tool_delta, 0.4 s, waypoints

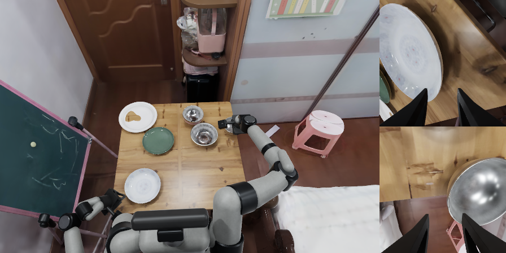R 244 1047 678, -2 99 17, -5 -17 98, 36. L -328 1078 321, 42 82 39, -60 57 -56, 33. Camera 1148, -1 83 56, 100 1 0

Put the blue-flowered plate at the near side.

R500500500500500500499 L500498540500501501494
